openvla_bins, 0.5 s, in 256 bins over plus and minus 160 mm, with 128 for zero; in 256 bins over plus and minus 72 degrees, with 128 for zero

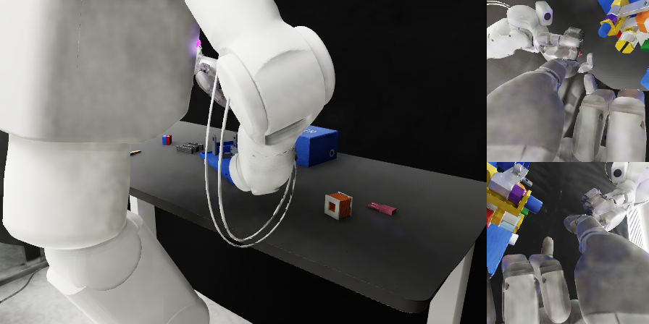R 30 -66 984, -49 -14 86, -87 7 -48, 30, tips -43 -80 196, -39 -116 195, -19 -80 97, 0 -82 92, 20 -87 81. L -21 -140 1016, 30 91 -29, 87 -14 47, 15, tips -40 88 193, -38 109 193, -17 78 100, 1 80 93, 21 82 84. Camera 347, 0 -95 -30

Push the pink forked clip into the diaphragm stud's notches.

133 121 130 121 117 111 88 128 128 128 128 128 128 128 128 128 128 128 128 128 128 128 128 128 128 128 128 128 43 128 128 128 128 128 128 128 128 128 128 128 128 128 128 128
